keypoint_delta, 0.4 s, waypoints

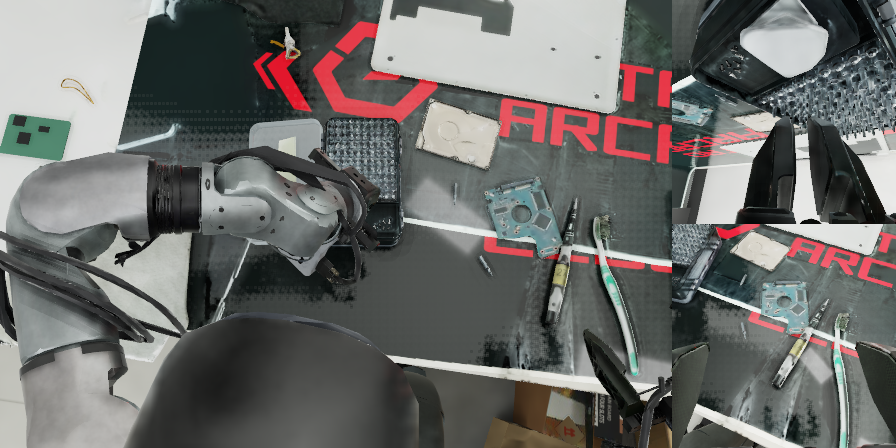R 271 523 22, -25 57 78, 96 7 26, 82. L 37 628 185, 39 82 42, -73 -1 69, 8. Camera 692, 0 98 22, 100 0 0

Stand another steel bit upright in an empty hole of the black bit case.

R500500500 L500497500505499499499498505
